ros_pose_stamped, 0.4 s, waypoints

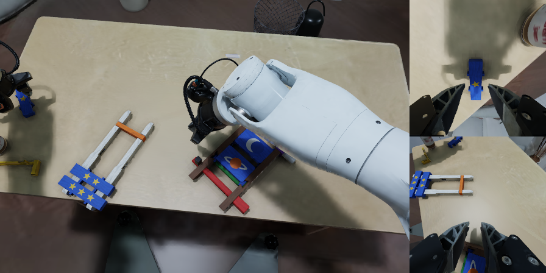R 489 8 123, 16 47 -87, 93 -36 -2, 21. L 526 521 39, 21 16 -97, -61 79 0, 44. Camera 181 -62 745, 41 7 -91, 17 -99 0
right_pose: {position: {x: 0.4888, y: 0.0080, z: 0.1227}, orientation: {x: -0.797, y: -0.547, z: -0.208, w: 0.152}}
right_gripper: {position: 0.0213}
left_pose: {position: {x: 0.5264, y: 0.5213, z: 0.0393}, orientation: {x: -0.319, y: 0.939, z: 0.043, w: 0.124}}
left_gripper: {position: 0.0440}

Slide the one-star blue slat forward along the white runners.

right_pose: {position: {x: 0.4889, y: 0.0078, z: 0.1226}, orientation: {x: -0.797, y: -0.547, z: -0.208, w: 0.153}}
right_gripper: {position: 0.0218}
left_pose: {position: {x: 0.5320, y: 0.5230, z: 0.0180}, orientation: {x: -0.314, y: 0.941, z: 0.043, w: 0.120}}
left_gripper: {position: 0.0447}
